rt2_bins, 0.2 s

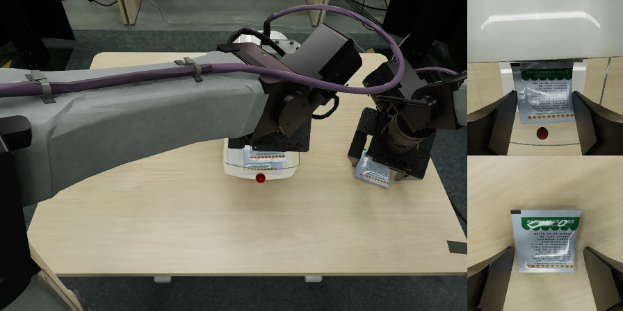R 330 -192 17, 38 -18 -91, -42 -91 0, 80. L 304 51 143, 68 1 -73, -3 -100 -4, 65. Camera -42 107 567, 59 -1 -81, -1 -100 1

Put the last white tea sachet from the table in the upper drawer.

0 128 128 129 128 128 128 56 128 128 128 128 127 128 19
